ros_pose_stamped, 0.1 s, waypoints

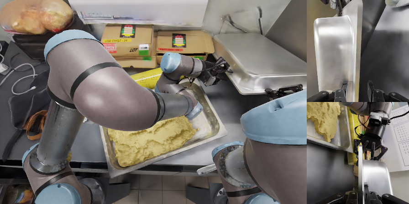R 402 -413 216, 71 56 -43, 50 3 86, 11. L 521 -295 158, 15 -89 -44, -40 35 -85, 37. Camera 81 2 769, 43 4 -90, 4 -100 -3
right_pose: {position: {x: 0.4019, y: -0.4127, z: 0.2163}, orientation: {x: 0.474, y: 0.701, z: 0.509, w: 0.159}}
right_gripper: {position: 0.0112}
left_pose: {position: {x: 0.5211, y: -0.2946, z: 0.1584}, orientation: {x: 0.217, y: -0.820, z: 0.528, w: 0.046}}
left_gripper: {position: 0.0369}

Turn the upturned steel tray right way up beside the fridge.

right_pose: {position: {x: 0.4029, y: -0.4134, z: 0.2173}, orientation: {x: 0.474, y: 0.703, z: 0.506, w: 0.161}}
right_gripper: {position: 0.0000}
left_pose: {position: {x: 0.5216, y: -0.2941, z: 0.1581}, orientation: {x: 0.215, y: -0.821, z: 0.527, w: 0.046}}
left_gripper: {position: 0.0000}
